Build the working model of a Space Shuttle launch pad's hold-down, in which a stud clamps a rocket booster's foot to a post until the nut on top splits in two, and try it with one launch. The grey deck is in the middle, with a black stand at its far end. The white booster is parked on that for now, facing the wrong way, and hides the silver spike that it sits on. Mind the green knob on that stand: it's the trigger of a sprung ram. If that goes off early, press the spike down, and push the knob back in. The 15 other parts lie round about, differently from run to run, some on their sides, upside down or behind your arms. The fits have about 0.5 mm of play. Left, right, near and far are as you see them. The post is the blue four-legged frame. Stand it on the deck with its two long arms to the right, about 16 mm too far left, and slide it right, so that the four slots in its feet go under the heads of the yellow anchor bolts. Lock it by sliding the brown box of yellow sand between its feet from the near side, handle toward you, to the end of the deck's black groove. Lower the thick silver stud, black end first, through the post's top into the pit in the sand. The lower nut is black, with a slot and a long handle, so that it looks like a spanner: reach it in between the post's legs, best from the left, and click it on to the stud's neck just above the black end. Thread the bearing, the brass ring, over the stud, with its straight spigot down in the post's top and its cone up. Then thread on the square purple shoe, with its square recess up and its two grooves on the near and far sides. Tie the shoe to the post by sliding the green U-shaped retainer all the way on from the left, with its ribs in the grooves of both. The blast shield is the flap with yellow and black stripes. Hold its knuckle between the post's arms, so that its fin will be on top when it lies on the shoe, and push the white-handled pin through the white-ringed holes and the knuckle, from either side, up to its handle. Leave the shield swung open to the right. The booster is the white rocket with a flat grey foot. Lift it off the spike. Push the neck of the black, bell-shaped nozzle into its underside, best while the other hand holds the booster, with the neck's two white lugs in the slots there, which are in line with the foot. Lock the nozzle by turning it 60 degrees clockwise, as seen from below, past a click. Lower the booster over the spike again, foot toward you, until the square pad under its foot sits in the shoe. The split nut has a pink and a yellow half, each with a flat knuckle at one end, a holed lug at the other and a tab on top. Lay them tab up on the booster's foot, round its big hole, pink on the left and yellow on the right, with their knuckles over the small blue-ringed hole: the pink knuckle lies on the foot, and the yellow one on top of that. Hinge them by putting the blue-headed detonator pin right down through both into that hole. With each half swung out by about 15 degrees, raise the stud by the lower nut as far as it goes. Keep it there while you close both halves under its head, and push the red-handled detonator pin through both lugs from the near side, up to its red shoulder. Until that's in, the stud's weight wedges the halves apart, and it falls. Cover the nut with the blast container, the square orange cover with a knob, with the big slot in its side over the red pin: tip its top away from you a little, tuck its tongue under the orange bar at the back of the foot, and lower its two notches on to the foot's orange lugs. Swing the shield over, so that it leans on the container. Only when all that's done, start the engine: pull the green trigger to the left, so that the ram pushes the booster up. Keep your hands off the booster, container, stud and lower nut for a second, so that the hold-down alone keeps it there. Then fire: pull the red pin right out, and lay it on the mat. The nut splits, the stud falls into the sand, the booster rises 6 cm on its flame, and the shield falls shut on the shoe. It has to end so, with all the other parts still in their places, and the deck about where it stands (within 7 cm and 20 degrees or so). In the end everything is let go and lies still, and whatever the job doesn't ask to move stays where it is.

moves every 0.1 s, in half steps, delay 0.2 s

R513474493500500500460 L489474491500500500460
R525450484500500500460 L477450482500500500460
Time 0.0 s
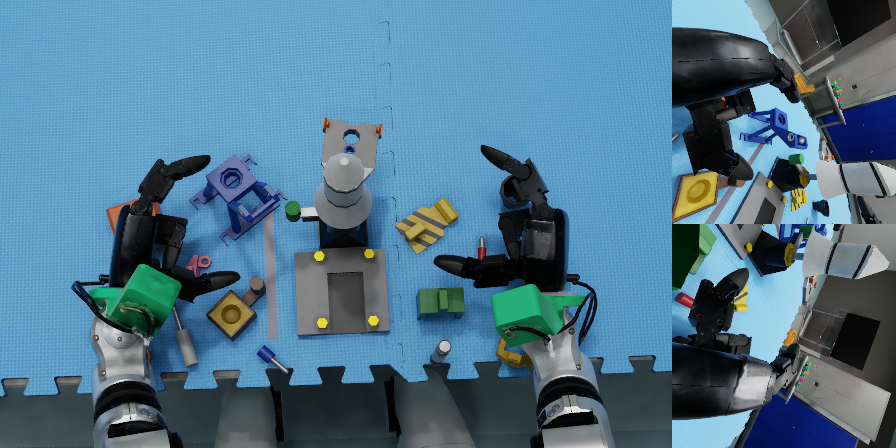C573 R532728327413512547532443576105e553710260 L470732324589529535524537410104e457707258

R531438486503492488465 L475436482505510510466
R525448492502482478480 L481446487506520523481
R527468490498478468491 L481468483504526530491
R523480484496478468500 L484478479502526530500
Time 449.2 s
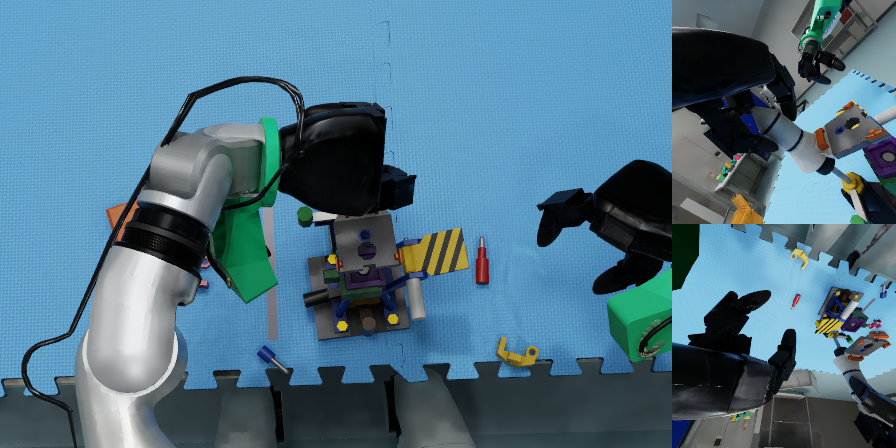C573 R554712307467593482422484561053e585679256 L506700328524578558408500539037e464667278

L496504506
L498500506
L498500504
L498500504
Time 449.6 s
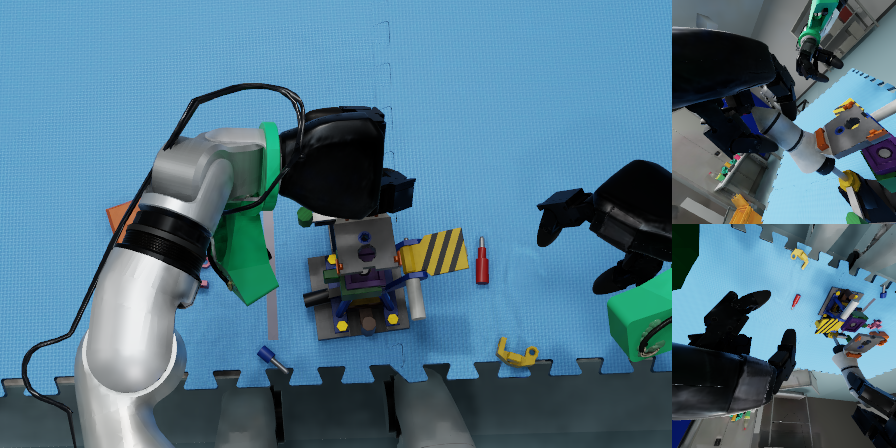C573 R554712307467593482422484561053e585679256 L506702328524578558408500539037e463668278

L496498504
L496498504
L496498504
L498498506
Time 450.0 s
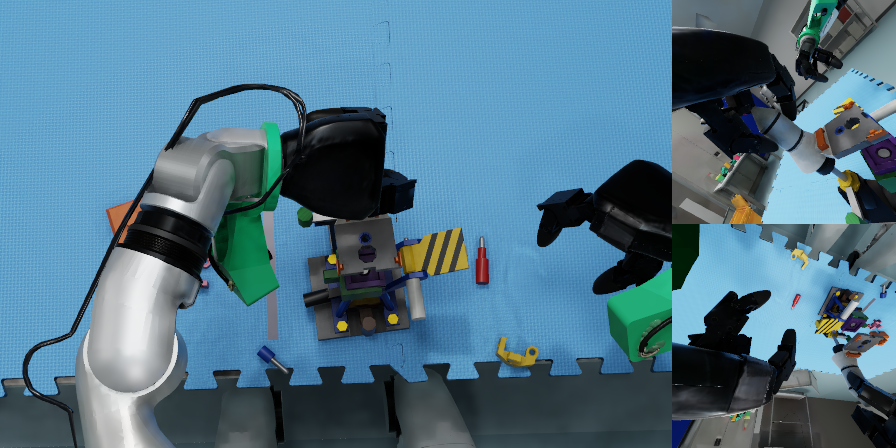C573 R554712307467593482422484561053e585679256 L506702328524578558408500539037e464668278

L498496506
L498496506
L496498504
L496498504
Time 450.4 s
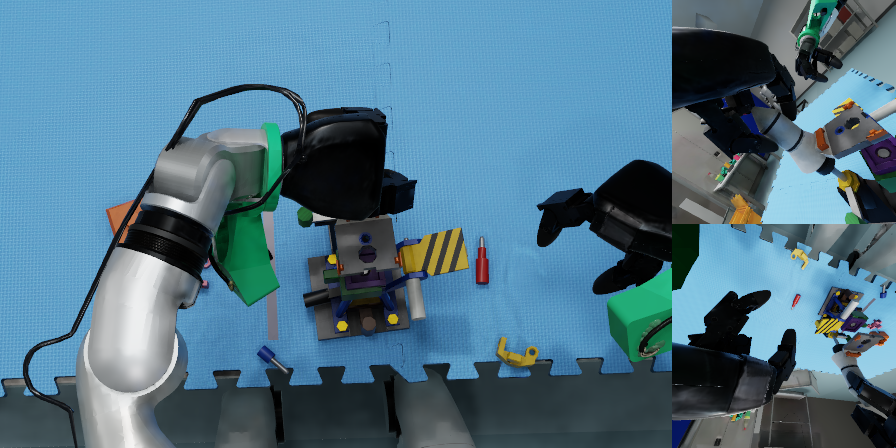C573 R554712307467593482422484561053e585679256 L506702328524578558408500539037e464668278

L498496504
L498496504
L496498504
L498494504
L498488504
L496486504
L498484502
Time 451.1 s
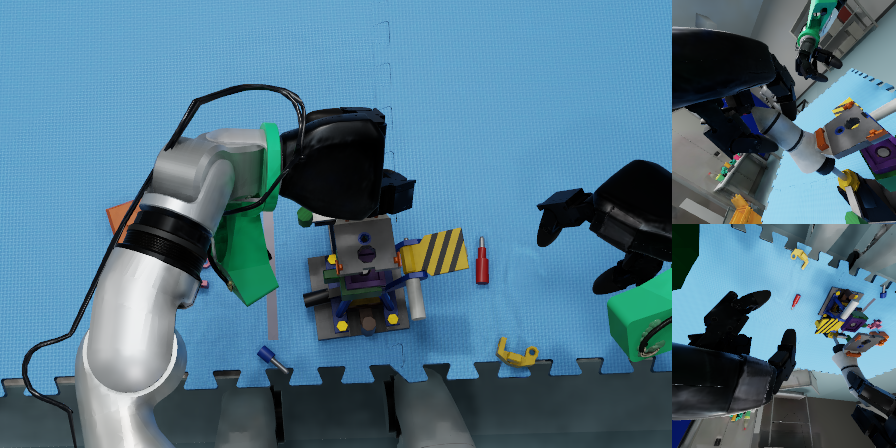C573 R554712307467593482422484561053e585679256 L506702328524578558408500539037e464668278

L498482502
L498480502500500498490
L498478502
L498480504
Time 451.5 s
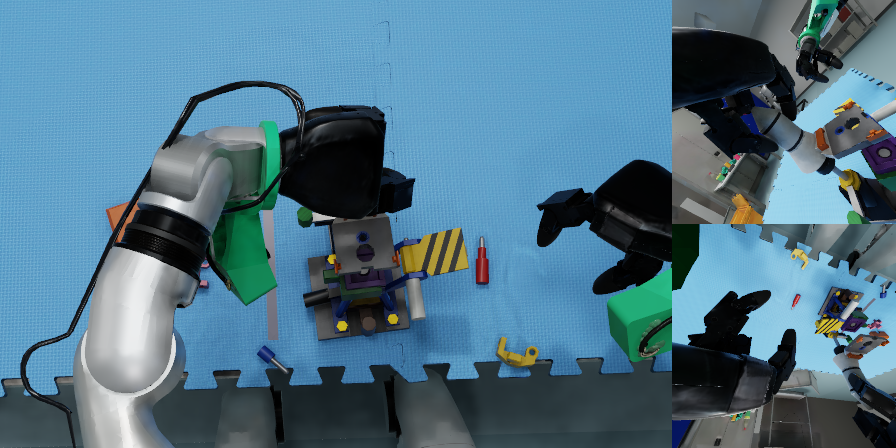C573 R554712307467593482422484561054e585679256 L506701327524578558408499539037e463667278

L496484504
L496486504
L496486502
L496486502
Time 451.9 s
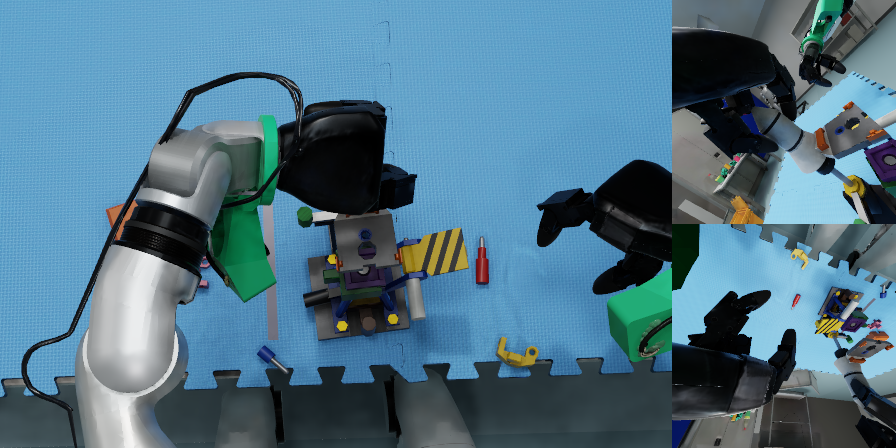C573 R554712307467593482422484561054e585679256 L506698327525578557408500540037e464666278

L496484502
L498480502
L498480502
L500480502
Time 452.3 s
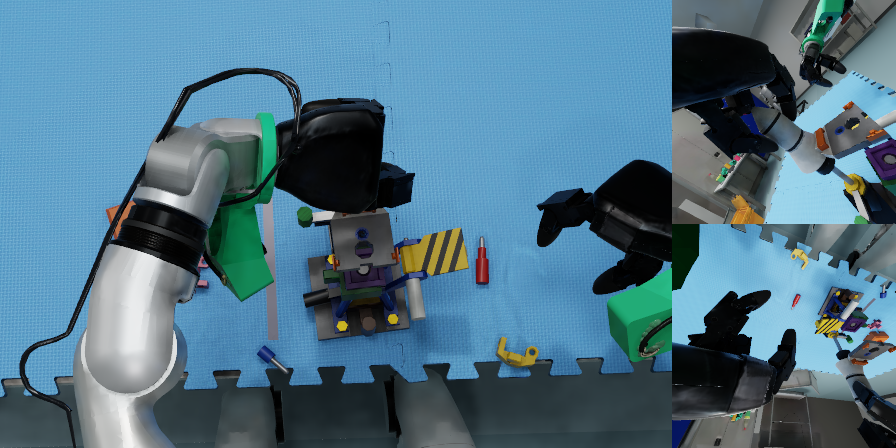C573 R554712307467593482422484561054e585679256 L505697327524578557408499540037e464665277

L498480502502500498490
L498480502
L498486504
L497490508
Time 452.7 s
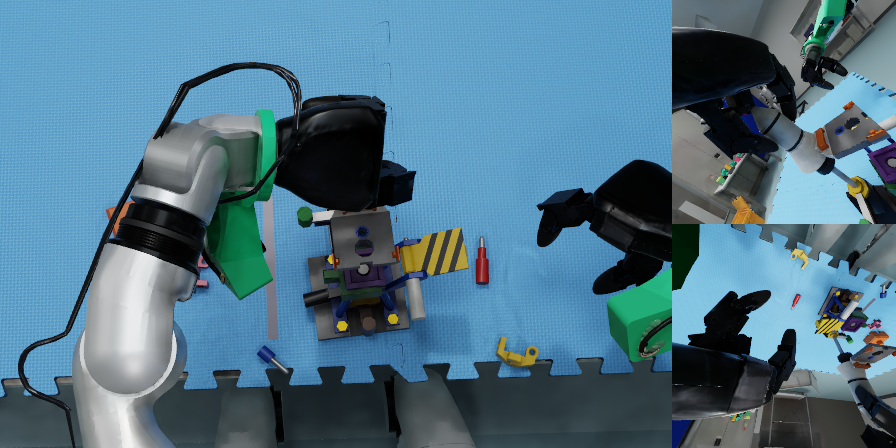C573 R554712307467593482422484561054e585679256 L505695327524578557408499540037e464664277

L495494508
L496496504
L496496500
L498496498
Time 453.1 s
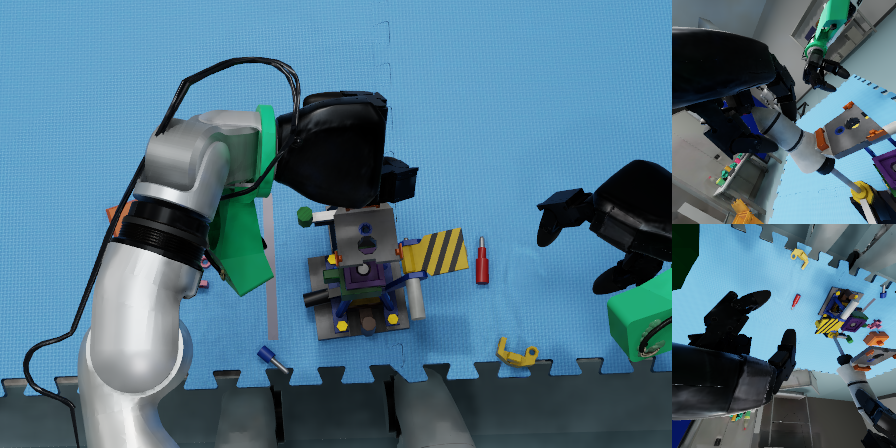C573 R554712307467593482422484561054e585679256 L506694327526578557409500541037e465663278

L502496498
L502500500
L500502504
L500502504
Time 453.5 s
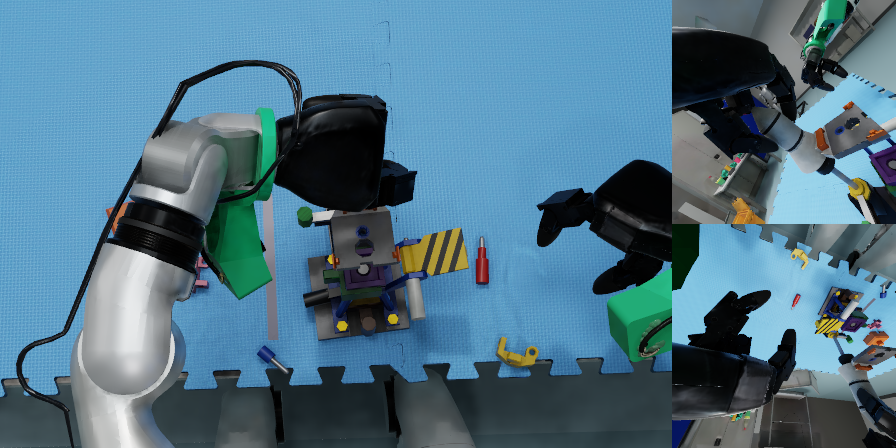C573 R554712307467593482422484561054e585679256 L505694327525578557409499541037e464663277

L500500506
L500502504
L500502504
L498504504
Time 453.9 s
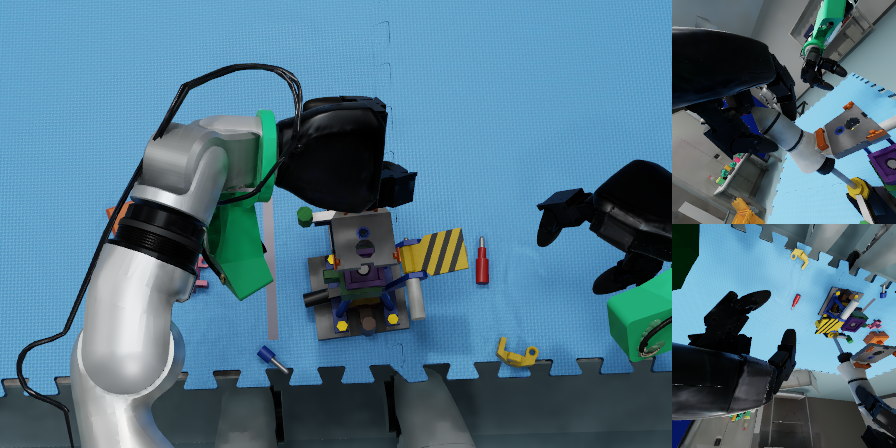C573 R554712307467593482422484561054e585679256 L506695327525578557409500541037e464664277

L498504504
L498506504
L498504506
L496502506
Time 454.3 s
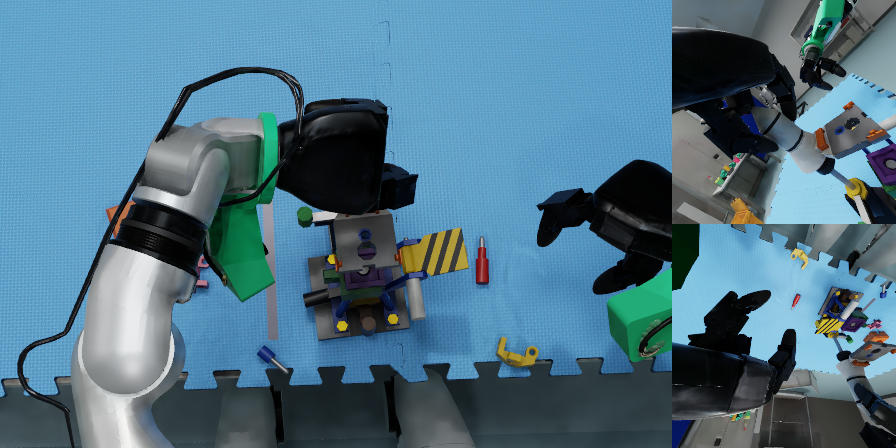C573 R554712307467593482422484561054e585679256 L506696327525578557409500541037e464665277

L496504506
L498506506
L496506506
L498506504
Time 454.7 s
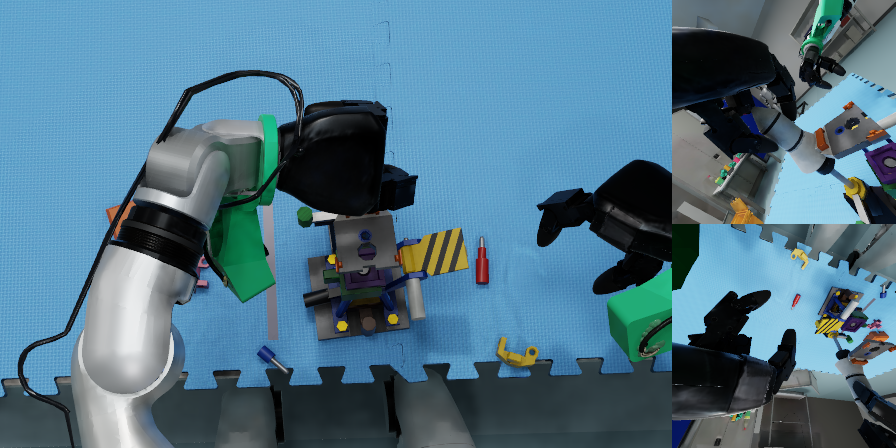C573 R554712307467593482422484561054e585679256 L506697327526578557409500541037e464665277

L496506506
L496504506
L496506506
L496506506
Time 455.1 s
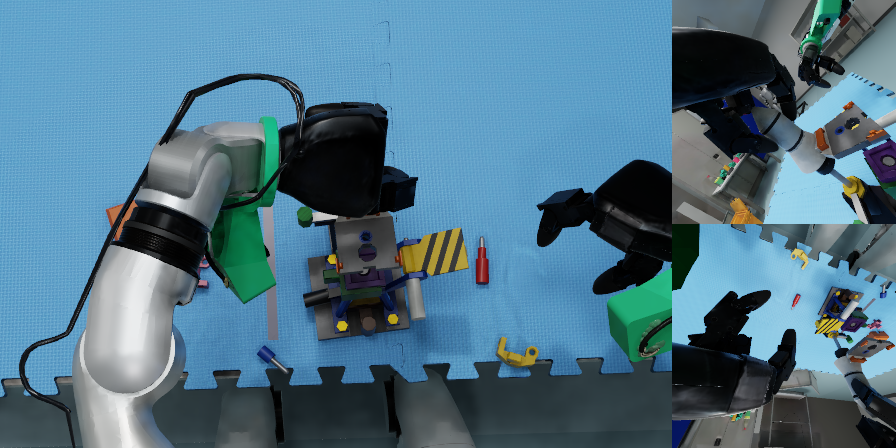C573 R554712307467593482422484561054e585679256 L506698327526578557409500541037e464666278

L498506504
L498506504
L498506504
L498504506
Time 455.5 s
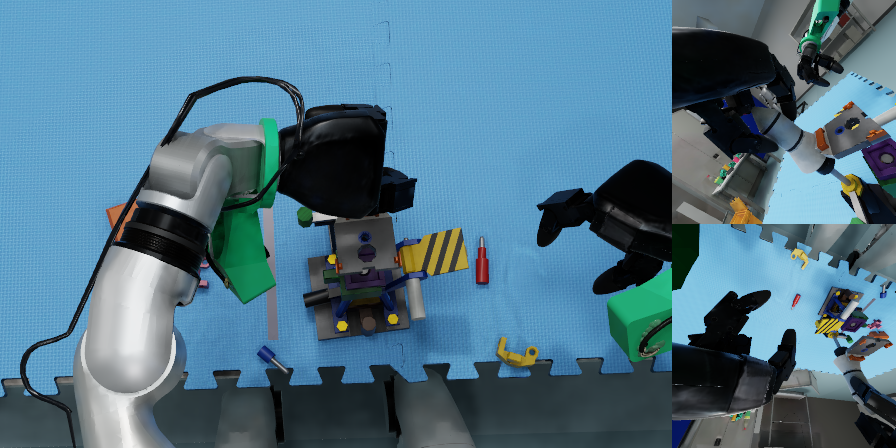C573 R554712307467593482422484561054e585679256 L506700327526578557409500541037e464667278

L498506504
L498506504
L498506504
L498506504
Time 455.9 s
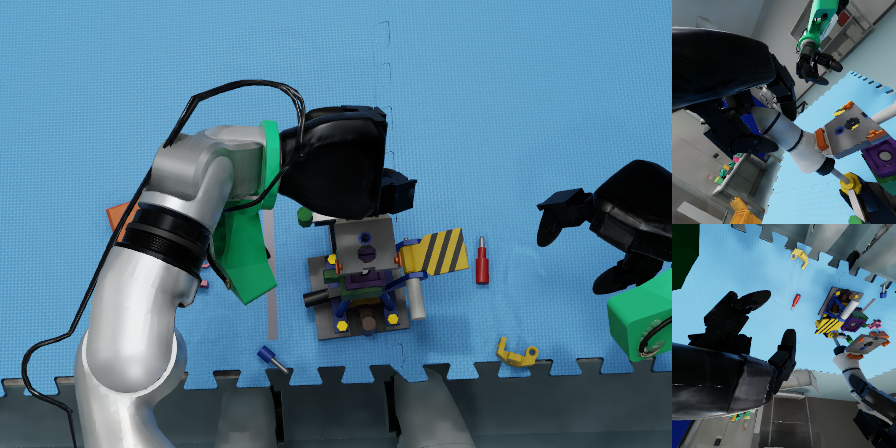C573 R554712307467593482422484561054e585679256 L506701327525578557409500540037e464667278

L498504504
L498502504
L498500504
L498498504
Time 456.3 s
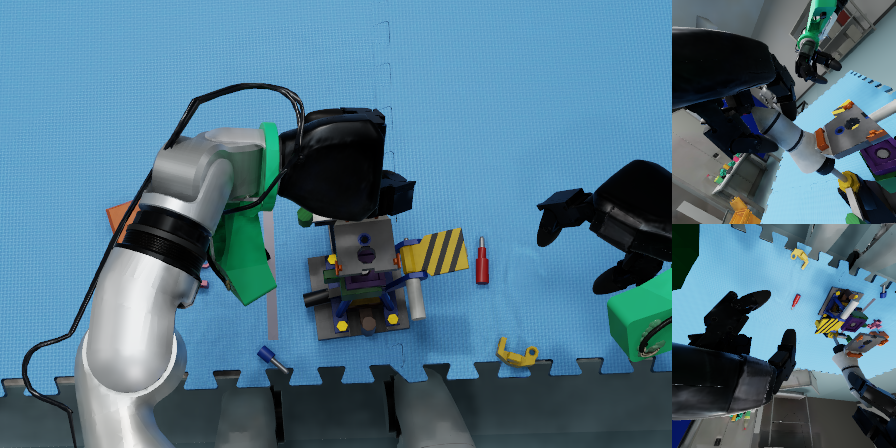C573 R554712307467593482422484561054e585679256 L506702327526578557409500541037e464668278

L498498504
hold
hold
hold
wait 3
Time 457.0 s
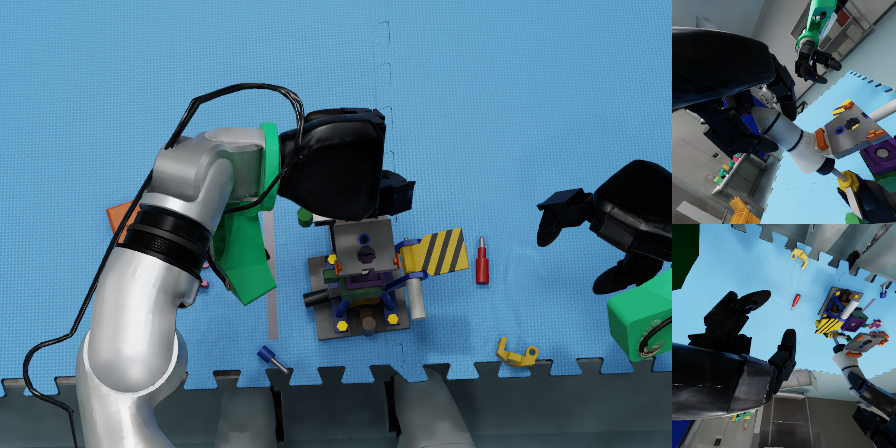C573 R554712307467593482422484561054e585679256 L506702327525578557409500541037e464668278

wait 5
L500494500
L500488500
L500484498
L500484500
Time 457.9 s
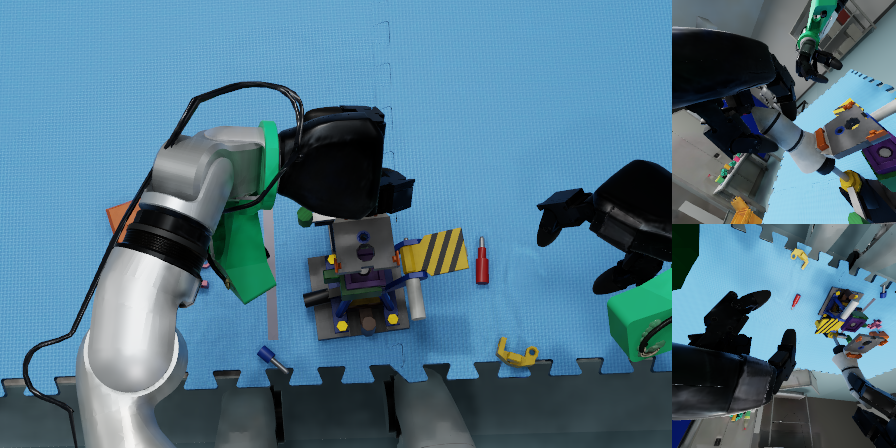C573 R554712307467593482422484561054e585679256 L506701328525578558408499540037e464668278

L500482498
L500482498
L500482498
L500484498
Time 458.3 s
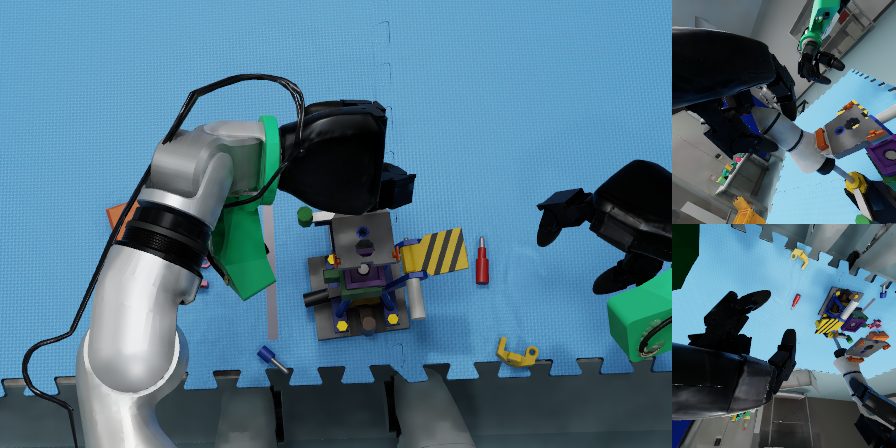C573 R554712307467593482422484561054e585679256 L506699328524577559408498540037e464666278

L500484498
L500484496
L500482498
L502482496
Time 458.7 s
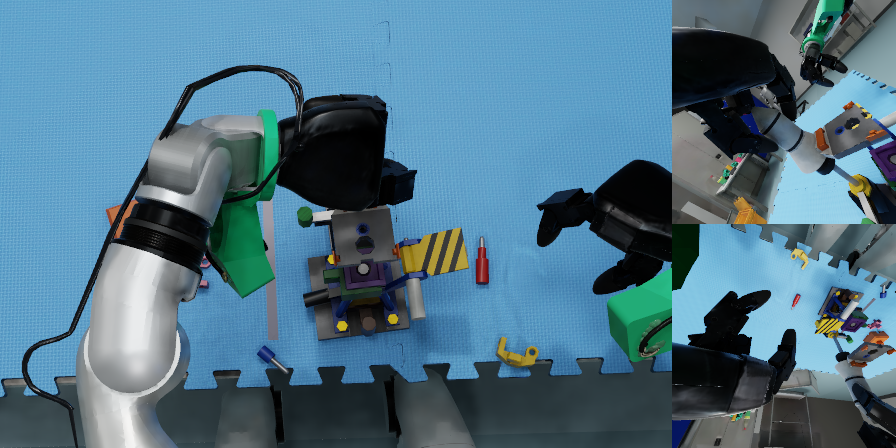C573 R554712307467593482422484561054e585679256 L505696328524577559408498540037e465664278

L500482498
L500484498
L500490498
hold
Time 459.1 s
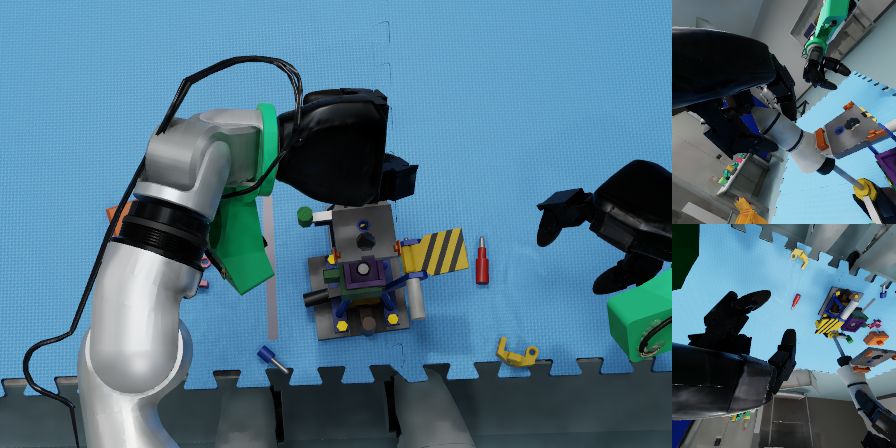C573 R554712307467593482422484561054e585679256 L506693328524577559408499540037e465663277

L496502498
L496502498
L496502498
hold
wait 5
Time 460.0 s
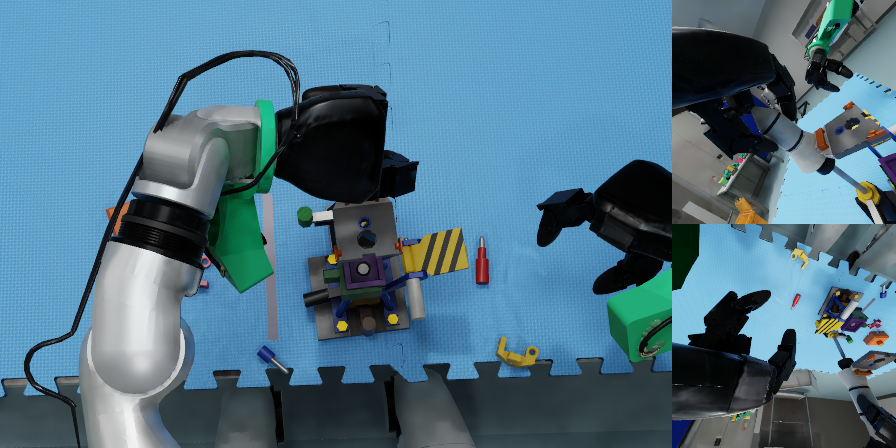C573 R554712307467593482422484561054e585679256 L506691328525577558408499540037e466662277

hold
L500504498
L500506498
L502504498
L504500498
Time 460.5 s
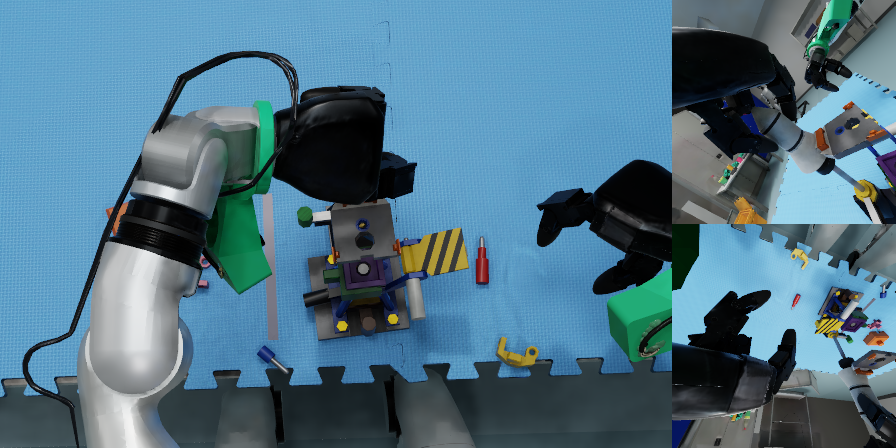C573 R554712307467593482422484561054e585679256 L505692328524578558408499540037e465662277

L504498500
L504498500
L504498502
L504498500
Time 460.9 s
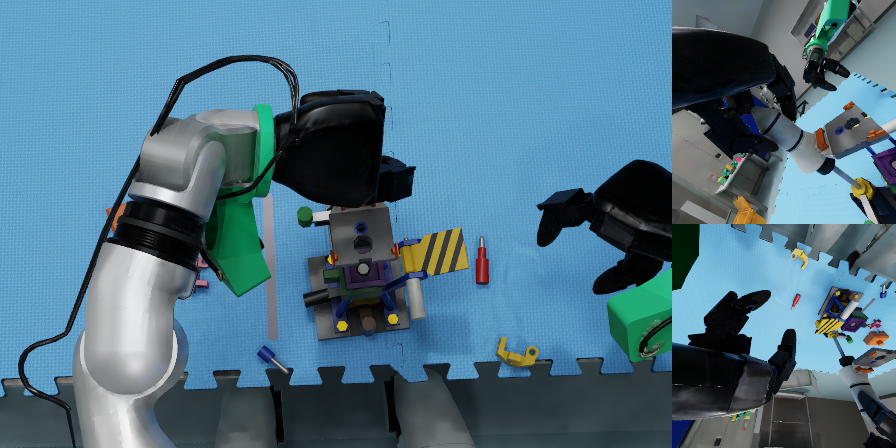C573 R554712307467593482422484561054e585679256 L505693327524578558408499540037e465663277

L504498500
L504498500
L504496502
L504496502
L504498500
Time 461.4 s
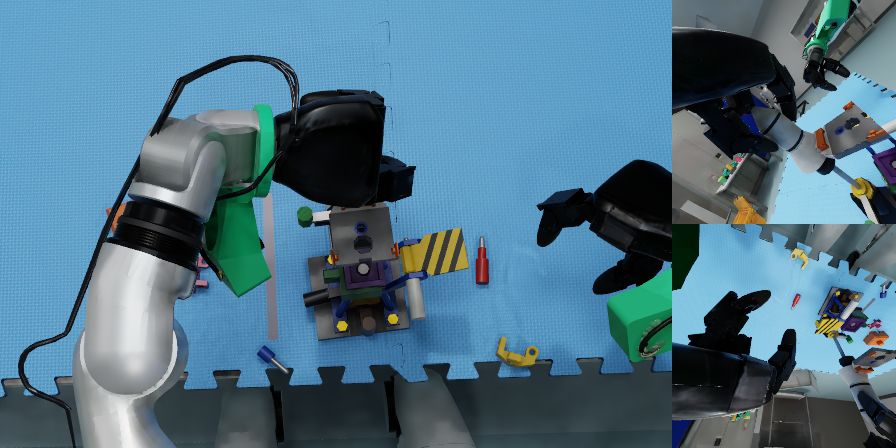C573 R554712307467593482422484561054e585679256 L505693327524578558408499540037e465663277

hold
hold
hold
hold
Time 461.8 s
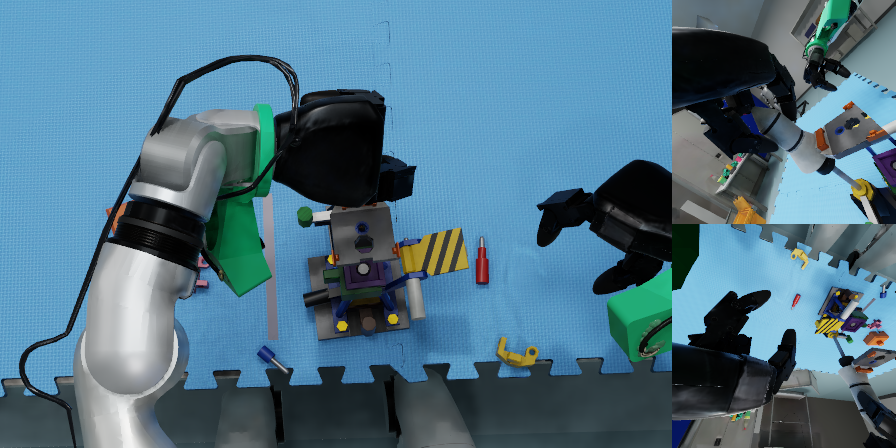C573 R554712307467593482422484561054e585679256 L505693327524578558408499540037e465663277

L502504502
L502514502
L502520500
L502522500
L502520500
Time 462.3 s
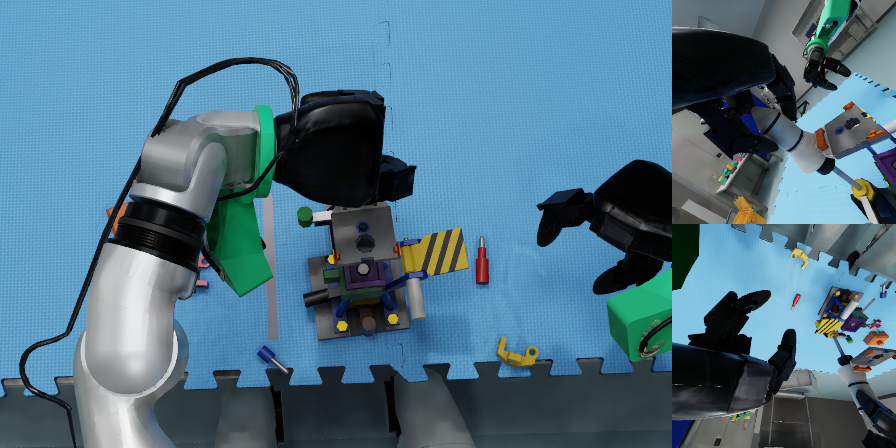C573 R554712307467593482422484561054e585679256 L505694328525578558408500540037e464664277

L502520502
L502522500
L500520502500498502490
L500516500
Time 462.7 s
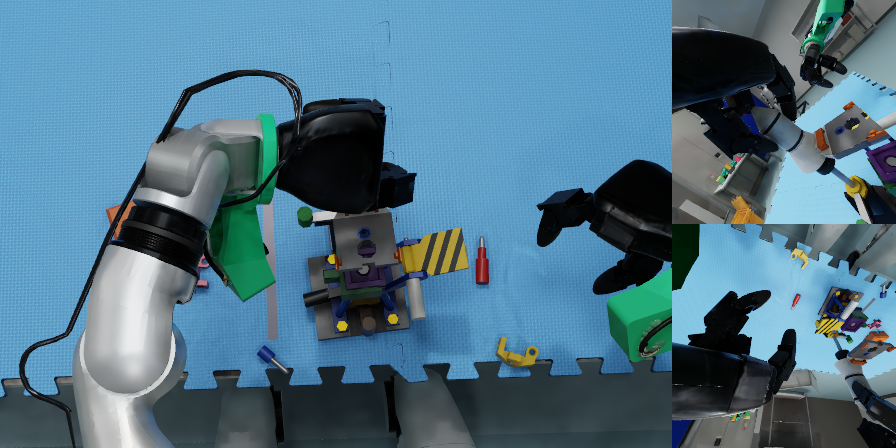C573 R554712307467593482422484561054e585679256 L506698327525578558408501540037e464666277

L500516502
L502516500
L502514500
L500510500
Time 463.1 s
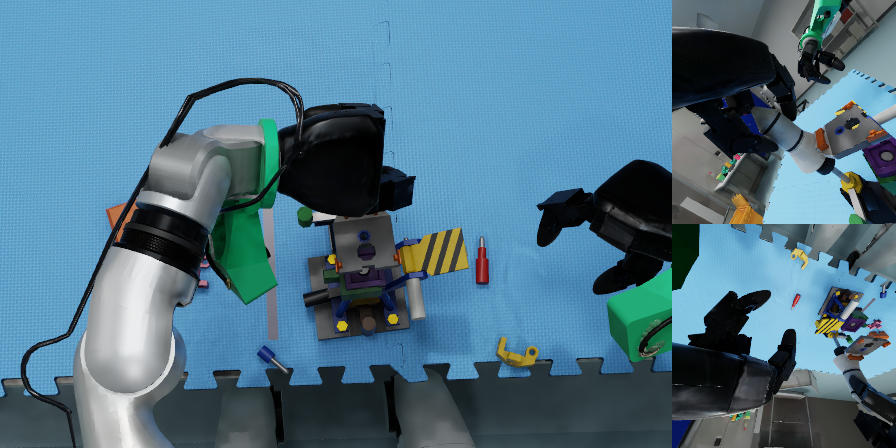C573 R554712307467593482422484561054e585679256 L506700328524578557408500539037e463667278

L500506500
L500504500
L500504500
hold
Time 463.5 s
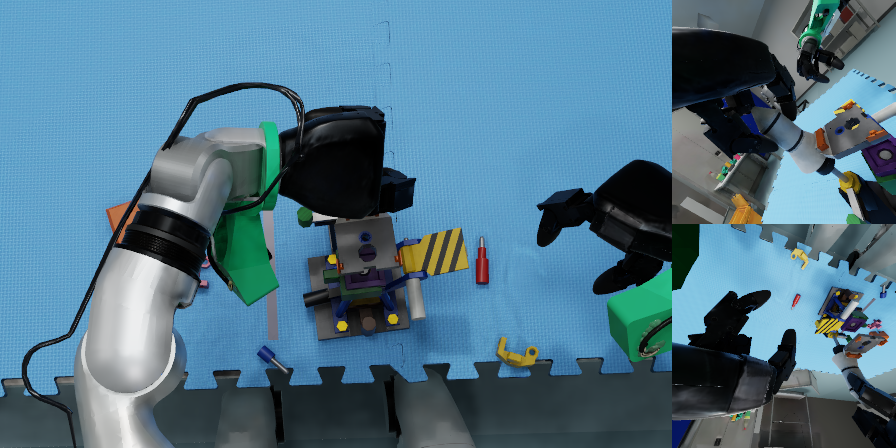C573 R554712307467593482422484561054e585679256 L506702328525578558408500539037e463668278

L500504500
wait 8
L498496500
L498492500
L498490500
L498486500
L498484500
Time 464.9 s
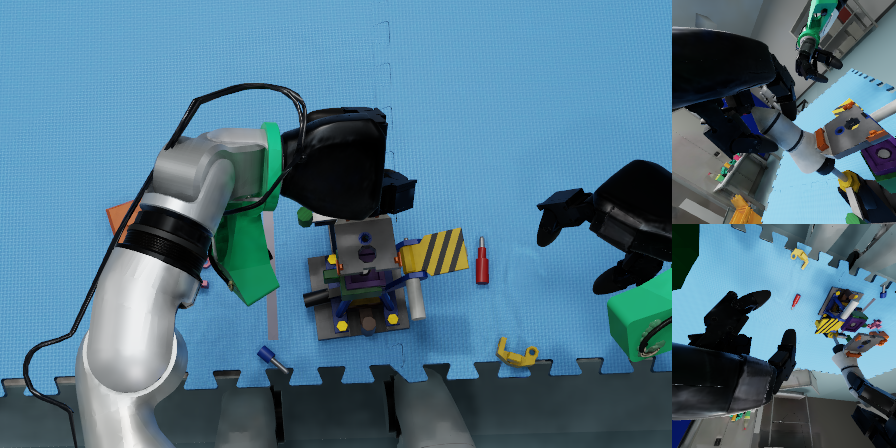C573 R554712307467593482422484561054e585679256 L506702327524578558408500539037e464668278

L498484500
L498482500
L500482500
L500480500
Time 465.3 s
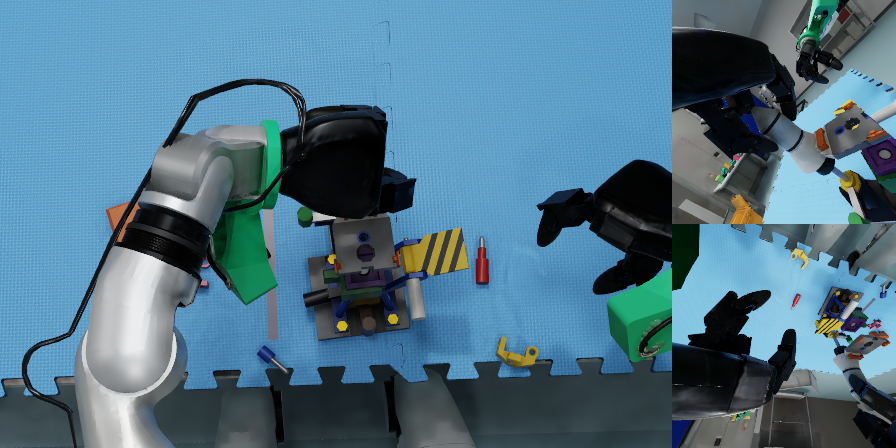C573 R554712307467593482422484561054e585679256 L506700327524578557408499540037e464667278

L500480500
L500480500
L498482502
L498482500
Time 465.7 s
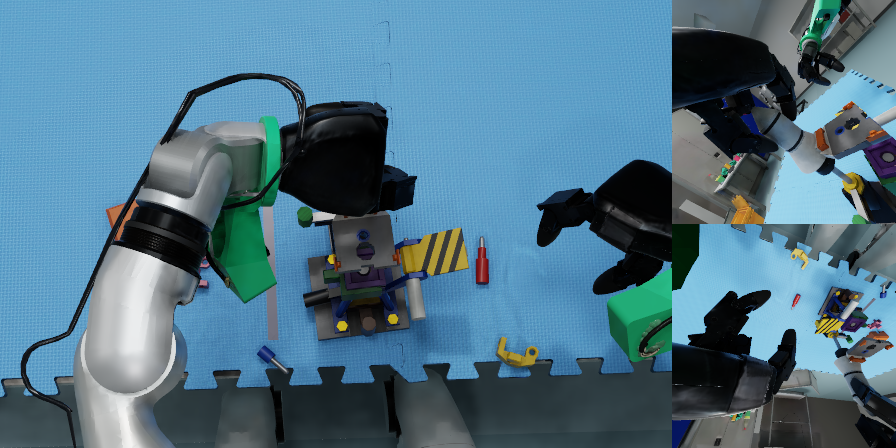C573 R554712307467593482422484561054e585679256 L506698327524578558408499540037e464666278

L500482500
L500482498
L500482500
L500482498500500496490
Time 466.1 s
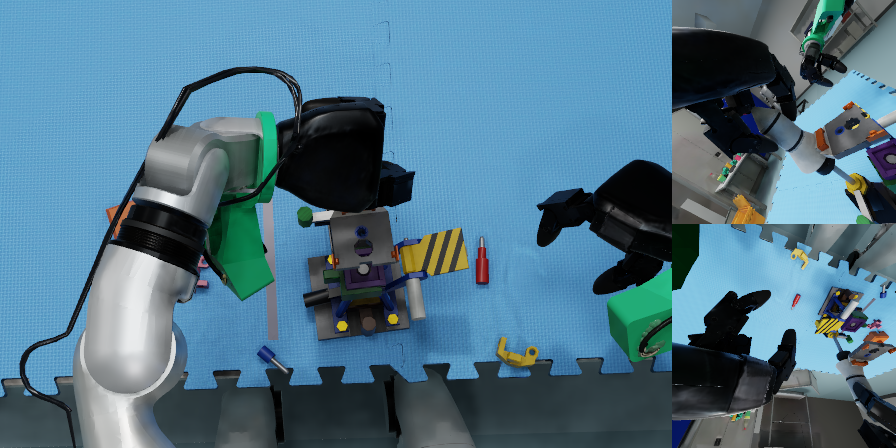C573 R554712307467593482422484561054e585679256 L505696328523578558408499539037e464665277

L500482500
L504486500
L504490502
L504492502
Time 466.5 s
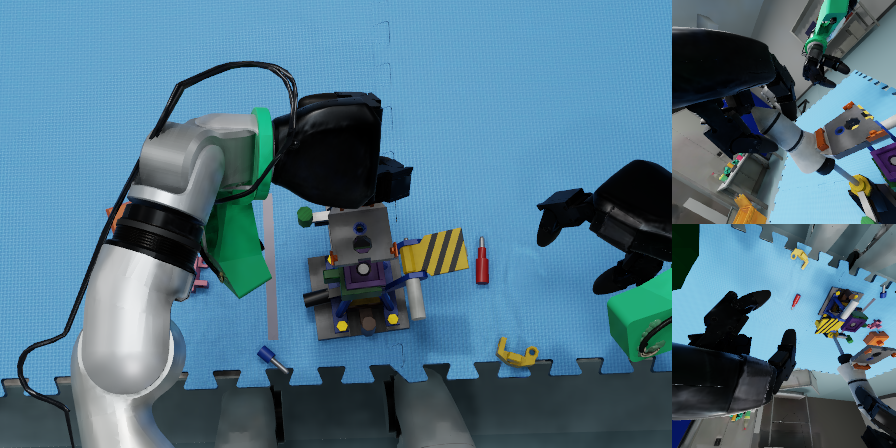C573 R554712307467593482422484561054e585679256 L505695328524578558408499539037e464664277

L500496502
hold
L502496500
L502496498
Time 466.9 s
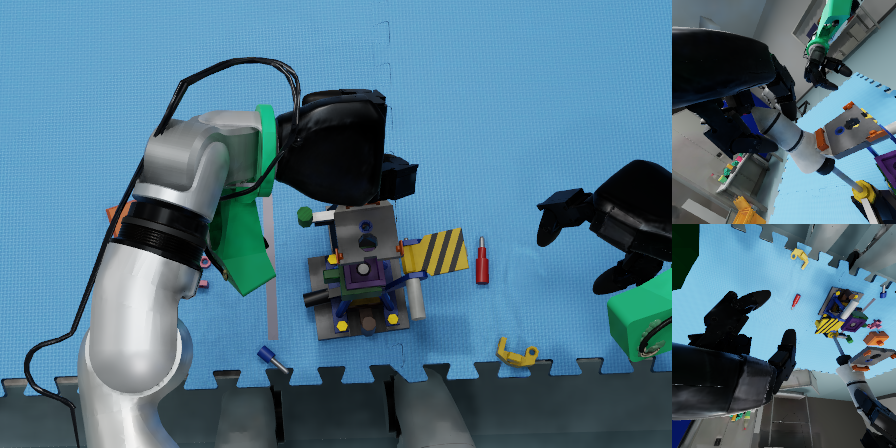C573 R554712307467593482422484561054e585679256 L506694328525578558408501539037e465664278

L502496496
L500496496
L502496494
L498496496
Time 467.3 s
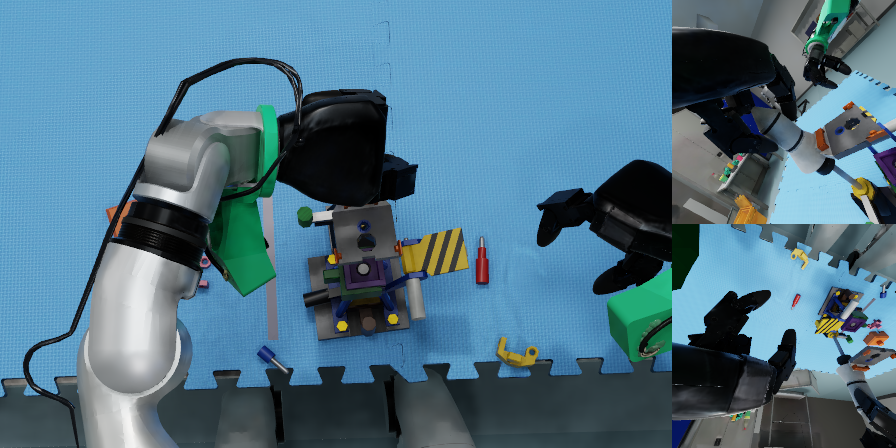C573 R554712307467593482422484561054e585679256 L506694328524578558408499539037e465664277

L496494498
L496494502
L498496504
L498498506
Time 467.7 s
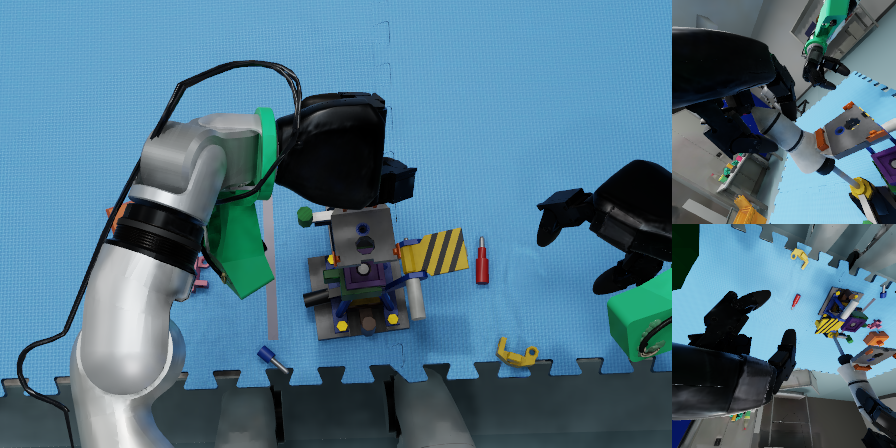C573 R554712307467593482422484561054e585679256 L505694327524578558408499539037e464664277

L498498506
L500496504
L502496502
L504498500
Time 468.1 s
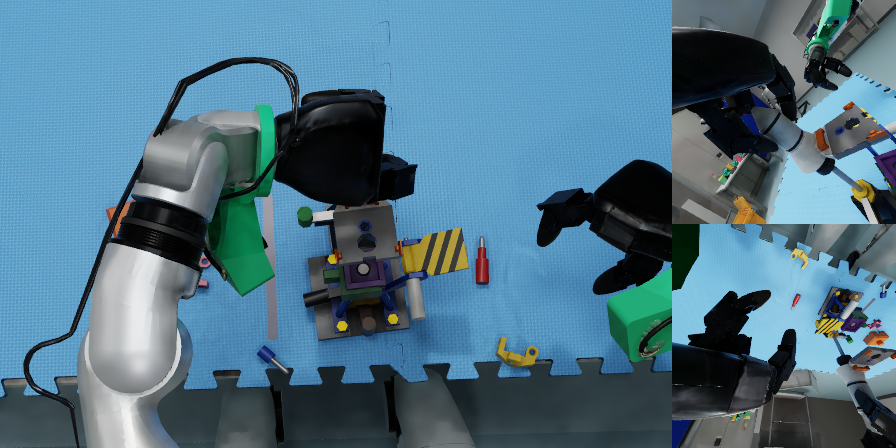C573 R554712307467593482422484561054e585679256 L506694328525578558408501539037e465664278

L504498498
L502498498
L504500496
L500502498
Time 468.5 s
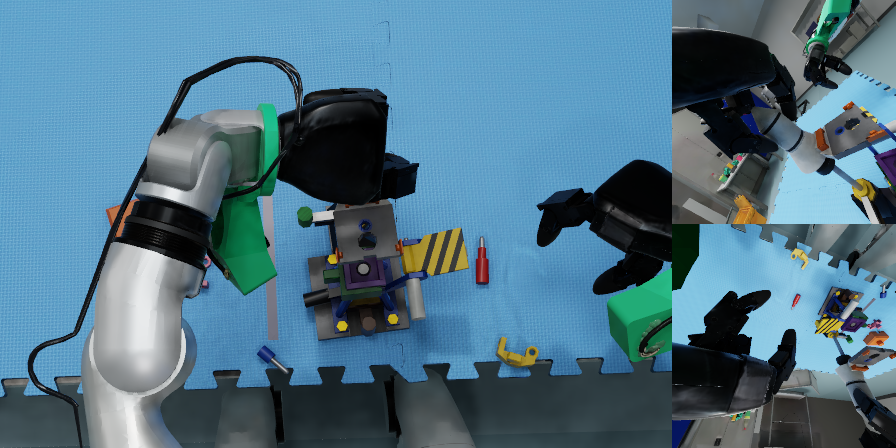C573 R554712307467593482422484561054e585679256 L506694328524578558408499539037e466664278

L500502500
L500502500
L500502502
L502504500
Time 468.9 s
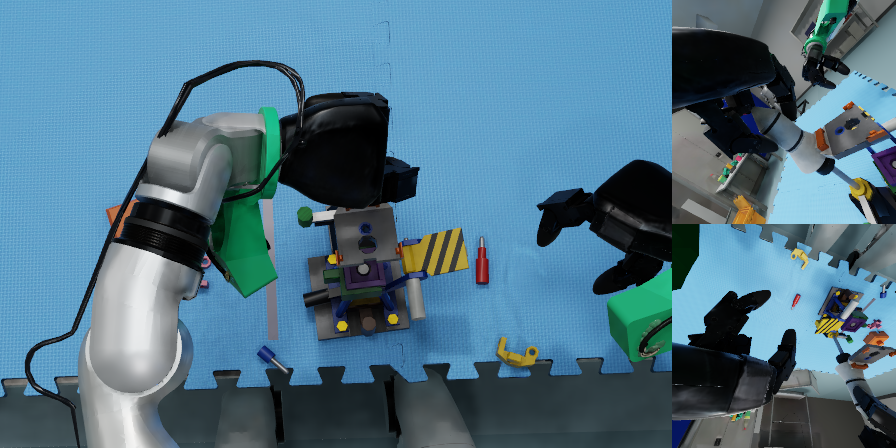C573 R554712307467593482422484561054e585679256 L506695328524578558408499539037e465664278

L502502500
L500504500
L500504500
L500502500
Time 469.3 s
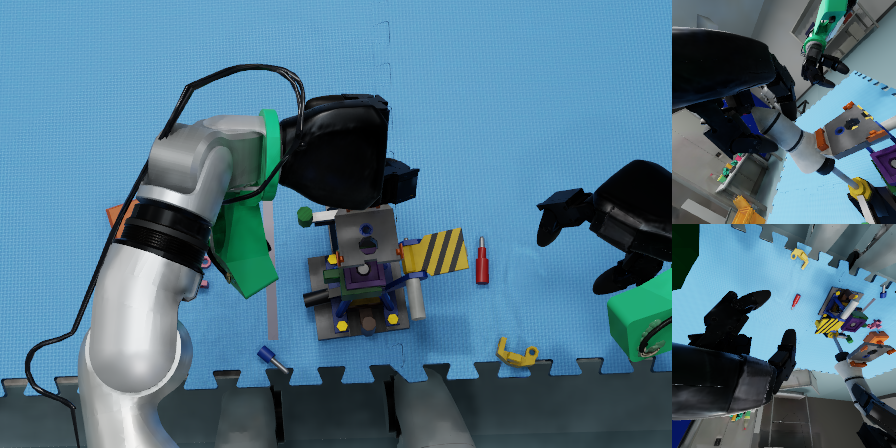C573 R554712307467593482422484561054e585679256 L506696328524578558408499539037e465665278

L500504500
L500502500
L500502502
L500502502
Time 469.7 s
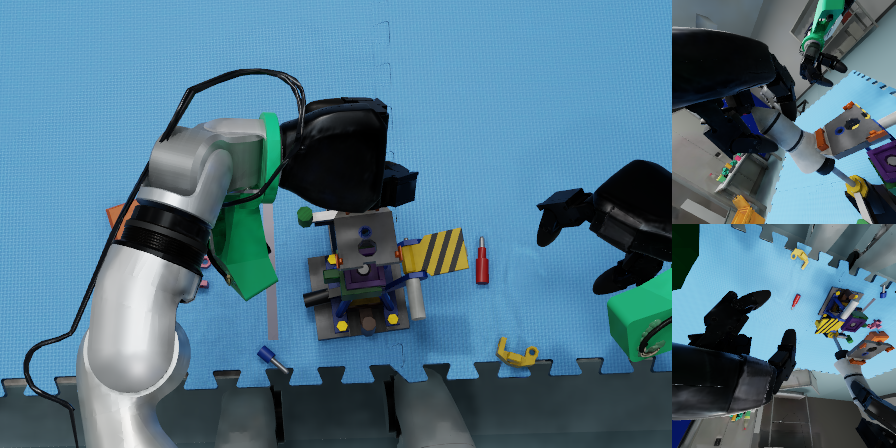C573 R554712307467593482422484561054e585679256 L506697328524578558408499539037e464666278

L500504502
L498506500
L498506500
L500506500
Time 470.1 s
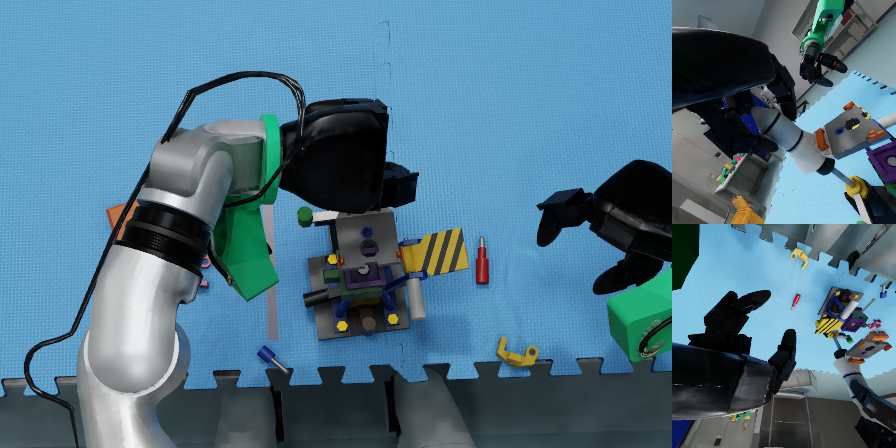C573 R554712307467593482422484561054e585679256 L506698328525578558408500539037e464666278

L500504502
L500506500
L498506500
L500506500
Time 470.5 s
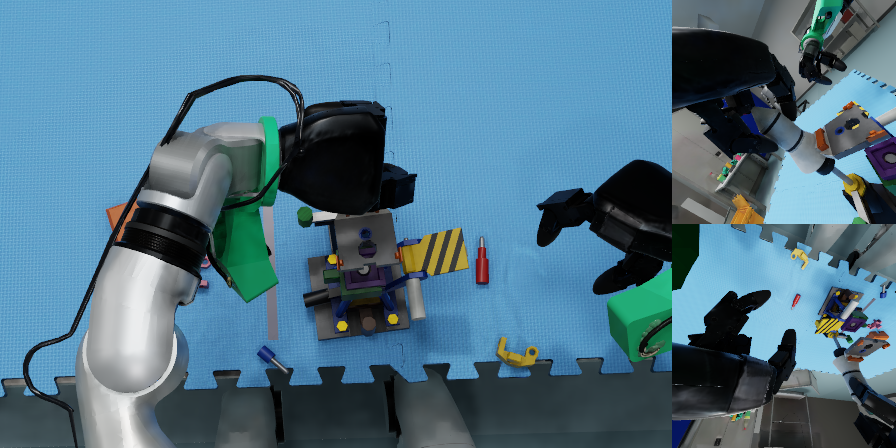C573 R554712307467593482422484561054e585679256 L506699328525578558408500539037e464667278

L498506502
L498506502
L498506500
L498506500
